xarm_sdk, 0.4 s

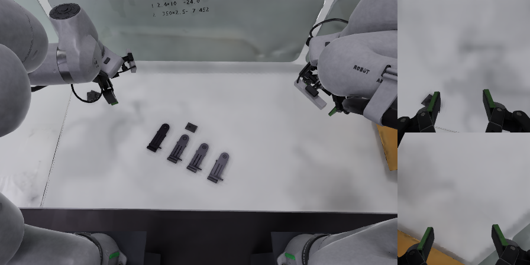R 386 -309 237, 0 0 -100, 77 63 0, 90. L 512 308 86, 1 0 -100, -93 -38 -1, 70. Camera 3 2 849, 43 1 -90, 0 -100 -1
right.set_servo_cartesian([386.1, -309.2, 236.9, 179.8, -0.1, 129.3])
right.set_gripper_position(847)
left.set_servo_cartesian([511.9, 308.2, 85.7, -179.3, -0.5, -67.8])
left.set_gripper_position(658)

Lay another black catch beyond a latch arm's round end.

right.set_servo_cartesian([386.1, -309.3, 236.9, 179.8, -0.1, 129.3])
right.set_gripper_position(850)
left.set_servo_cartesian([550.5, 410.8, 57.4, -180.0, 0.1, -77.8])
left.set_gripper_position(660)
